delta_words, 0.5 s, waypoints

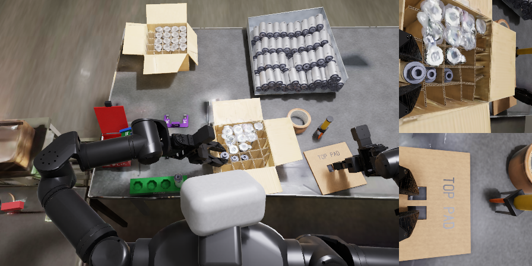R 547 1106 424, -8 94 33, 97 0 25, 22. L 82 1016 427, 74 66 13, 17 0 -98, 33. Camera 1153, -1 89 46, 100 1 0

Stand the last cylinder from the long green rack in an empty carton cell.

R right 0 close 1 L right 1 up 1 near 1 cw 1 open 15
